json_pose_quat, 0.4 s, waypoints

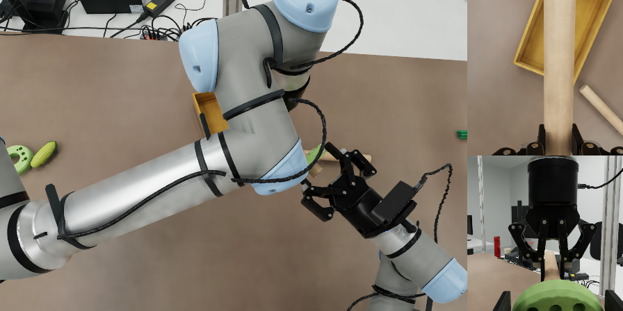R 459 -192 301, 72 70 0, 70 -72 0, 88. L 538 -115 278, 0 0 -100, 70 -71 0, 27. Camera 227 -29 834, 39 -2 -92, 4 -100 4
{"right": {"position": [0.459, -0.192, 0.301], "rotation": [0.265, -0.654, -0.268, -0.657], "gripper": 0.088}, "left": {"position": [0.538, -0.115, 0.278], "rotation": [0.002, -0.926, -0.378, -0.001], "gripper": 0.027}}

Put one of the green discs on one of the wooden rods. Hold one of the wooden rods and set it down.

{"right": {"position": [0.446, -0.206, 0.318], "rotation": [0.265, -0.653, -0.267, -0.657]}, "left": {"position": [0.537, -0.115, 0.278], "gripper": 0.008}}
